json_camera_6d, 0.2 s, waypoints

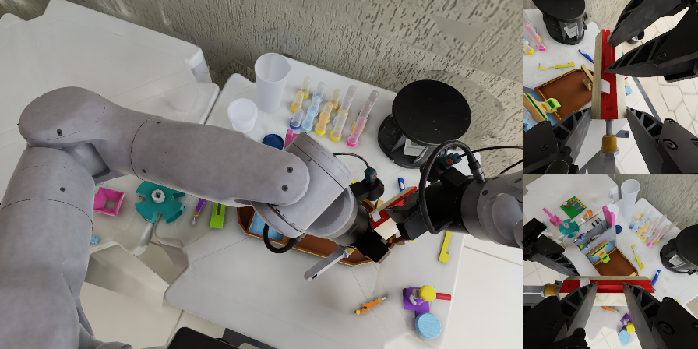R 220 50 585, -32 5 95, 83 -46 31, 33. L 164 105 593, 49 35 80, 56 57 -60, 46. Camera 897, 0 -39 -92
{"right": {"position": [0.220, 0.050, 0.585], "rotation": [-0.454, -0.884, -0.109, 0.831, -0.465, 0.307], "gripper": 0.033}, "left": {"position": [0.164, 0.105, 0.593], "rotation": [0.664, -0.743, -0.085, 0.561, 0.570, -0.600], "gripper": 0.046}}

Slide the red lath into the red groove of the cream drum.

{"right": {"position": [0.217, 0.051, 0.584], "rotation": [-0.459, -0.881, -0.111, 0.826, -0.470, 0.312], "gripper": 0.045}, "left": {"position": [0.164, 0.105, 0.593], "rotation": [0.664, -0.743, -0.085, 0.561, 0.570, -0.601], "gripper": 0.000}}
